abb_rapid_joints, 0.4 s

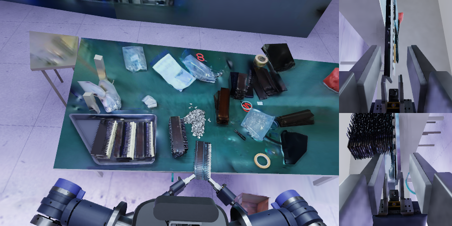R joints 65 -98 -71 -73 122 63 -50, 295 -230 3, 71 70 -1, 0 -1 -100, 22. L joints 93 105 -45 -60 -18 -27 -62, 313 -117 8, 61 -80 1, -1 0 100, 22. Camera -99 46 1339, 56 1 -83, 4 -100 2
T_ROB_R: MoveAbsJ [64.9,-97.8,-71.4,-73.1,121.8,62.7,-49.7], vmax, fine, tool0;
T_ROB_R: g_MoveTo 21.9;
T_ROB_L: MoveAbsJ [92.7,105.0,-45.0,-59.5,-17.7,-26.6,-62.3], vmax, fine, tool0;
T_ROB_L: g_MoveTo 22.0;

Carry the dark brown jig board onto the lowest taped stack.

T_ROB_R: MoveAbsJ [65.3,-96.5,-74.0,-73.1,123.8,60.4,-50.1], vmax, fine, tool0;
T_ROB_R: g_MoveTo 20.4;
T_ROB_L: MoveAbsJ [91.7,104.9,-43.4,-59.1,-21.3,-26.9,-59.8], vmax, fine, tool0;
T_ROB_L: g_MoveTo 20.4;
